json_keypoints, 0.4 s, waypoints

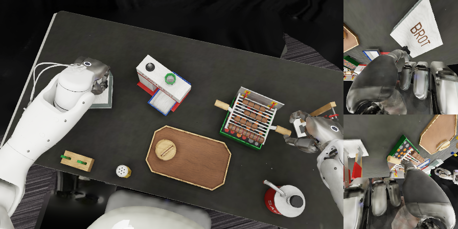R 539 -254 138, 4 34 -94, -99 11 0, 42, tips -45 -75 202, -41 -125 201, -17 -80 100, 3 -81 93, 21 -87 83. L 508 356 101, 0 1 -100, 94 33 0, 0, tips -27 99 189, -28 104 190, -12 80 100, 7 81 93, 26 87 83. Camera 251 30 972, 25 9 -96, 33 -95 0
{"right": {"points": [534.6, -294.8, 250.8, 569.9, -257.5, 138.0, 508.6, -250.8, 137.9], "thumb": [-44.7, -75.5, 201.5], "index": [-40.9, -125.3, 201.4], "middle": [-17.1, -80.0, 99.8], "ring": [3.1, -81.3, 93.5], "little": [21.3, -87.0, 82.9]}, "left": {"points": [507.6, 355.1, 220.7, 517.2, 359.4, 100.8, 498.3, 352.8, 100.7], "thumb": [-27.4, 98.7, 189.3], "index": [-28.4, 103.8, 190.2], "middle": [-12.5, 79.7, 100.4], "ring": [7.5, 81.4, 93.4], "little": [25.6, 87.2, 82.6]}}

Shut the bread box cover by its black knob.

{"right": {"points": [534.9, -294.8, 251.0, 571.2, -257.5, 138.2, 507.7, -250.6, 138.1], "thumb": [-44.4, -76.1, 201.4], "index": [-40.9, -125.1, 201.4]}, "left": {"points": [507.2, 354.7, 215.3, 517.0, 358.4, 95.3, 498.1, 351.9, 95.3], "thumb": [-27.4, 98.6, 189.4], "index": [-28.4, 103.7, 190.1], "ring": [7.5, 81.3, 93.5]}}
